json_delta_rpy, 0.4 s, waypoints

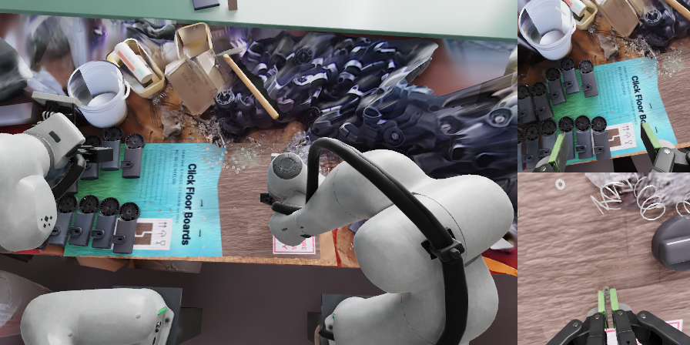R 341 -85 29, 1 -1 -100, 2 -100 1, 8. L 345 363 400, 46 0 -89, -2 -100 -1, 87. Camera 33 -35 1141, 35 2 -94, 4 -100 -1

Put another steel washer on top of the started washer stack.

{"right": {"position": {"x": 1.3, "y": 0.3, "z": -7.7}, "rotation": {"roll": 0.1, "pitch": -0.1, "yaw": 0.0}, "grip": 0.00}}
